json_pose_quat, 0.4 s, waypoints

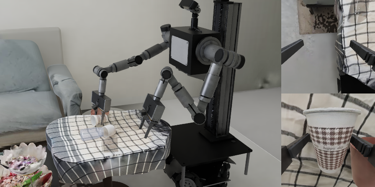R 562 -148 27, 13 -4 -99, 30 -95 8, 74. L 443 338 160, 36 -4 -93, -9 -100 1, 92. Camera 943 1677 880, -32 -88 -34, -94 34 0
{"right": {"position": [0.562, -0.148, 0.027], "rotation": [0.032, 0.986, 0.153, 0.062], "gripper": 0.074}, "left": {"position": [0.443, 0.338, 0.160], "rotation": [0.014, 0.982, -0.041, 0.185], "gripper": 0.092}}

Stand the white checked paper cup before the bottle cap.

{"right": {"gripper": 0.065}, "left": {"position": [0.443, 0.339, 0.160], "rotation": [0.014, 0.982, -0.040, 0.185]}}
